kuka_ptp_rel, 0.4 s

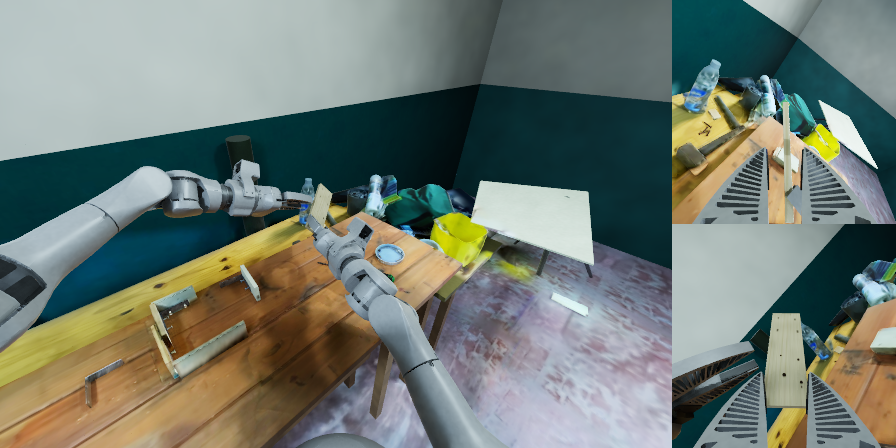R joints -67 8 -20 -95 43 -14 -12, 565 72 152, 92 36 -15, 14 -66 -74, 56. L joints 26 50 39 -82 -92 42 -6, 604 119 204, 64 -65 -42, -38 -74 56, 43. Base. Camera -105 27 597, 83 -1 -55, -1 -100 1

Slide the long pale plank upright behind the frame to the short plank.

R: GRIP(15.1)
L: PTP_REL {A1 0.86, A2 -1.17, A3 -1.17, A4 -0.19, A5 -1.34, A6 0.91, A7 1.45}
L: GRIP(44.4)
